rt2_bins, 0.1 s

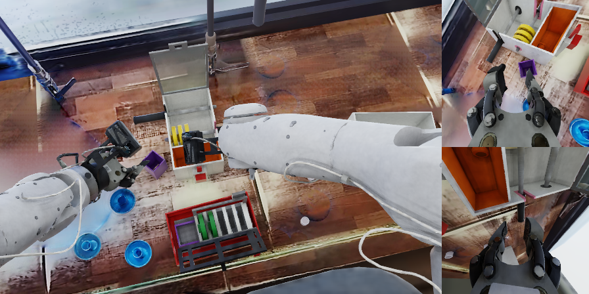R 541 -76 90, 43 -5 -90, 90 -5 43, 35. L 533 155 93, 51 -61 -60, -85 -48 -22, 38. Camera 188 38 898, 37 -8 -92, -21 -98 0

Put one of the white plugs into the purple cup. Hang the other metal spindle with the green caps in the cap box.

0 118 123 127 132 132 122 179 134 126 129 143 128 124 175
